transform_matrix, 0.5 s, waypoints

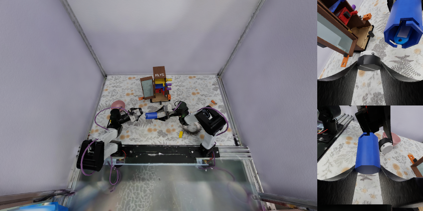R 228 39 138, -13 99 2, 96 12 25, 46. L 267 157 130, 51 -85 -13, -76 -37 -53, 46. Camera -173 -1 957, 51 2 -86, 1 -100 -2
right matrix: -0.246 0.960 -0.133 0.228 -0.048 0.125 0.991 0.039 0.968 0.250 0.015 0.138; gripper: 0.046
left matrix: -0.404 -0.760 0.509 0.267 -0.368 -0.374 -0.851 0.157 0.837 -0.531 -0.129 0.130; gripper: 0.046

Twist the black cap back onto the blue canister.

right matrix: -0.254 0.960 -0.114 0.231 -0.041 0.107 0.993 0.035 0.966 0.257 0.012 0.135; gripper: 0.000
left matrix: -0.662 -0.593 0.458 0.221 -0.461 -0.160 -0.873 0.163 0.591 -0.789 -0.168 0.150; gripper: 0.001
